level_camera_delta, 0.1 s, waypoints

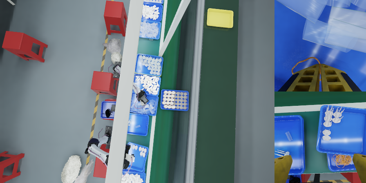R -77 1148 -437, 48 87 -6, -13 0 -99, 94. L 49 1437 73, 6 99 -15, -93 0 -38, 1. Camera 1453, 0 99 11, 100 0 0

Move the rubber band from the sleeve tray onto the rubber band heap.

R500500500500500500501 L500446500500499500499
